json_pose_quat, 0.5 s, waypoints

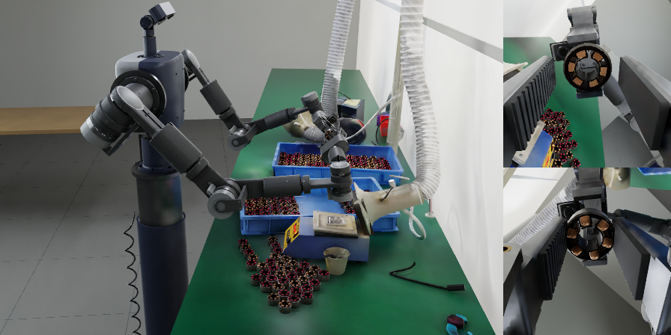R 602 -17 347, -5 100 -2, -75 -5 -66, 32. L 599 11 346, 9 -99 6, -74 -3 67, 45. Camera 522 -1776 869, -10 93 -34, 99 10 0
{"right": {"position": [0.602, -0.017, 0.347], "rotation": [0.630, -0.657, 0.279, 0.306], "gripper": 0.032}, "left": {"position": [0.599, 0.011, 0.346], "rotation": [0.652, 0.639, -0.247, 0.326], "gripper": 0.045}}

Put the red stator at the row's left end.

{"right": {"position": [0.602, -0.017, 0.349], "rotation": [0.630, -0.659, 0.276, 0.304], "gripper": 0.026}, "left": {"position": [0.600, 0.009, 0.346], "rotation": [0.651, 0.639, -0.248, 0.325], "gripper": 0.026}}
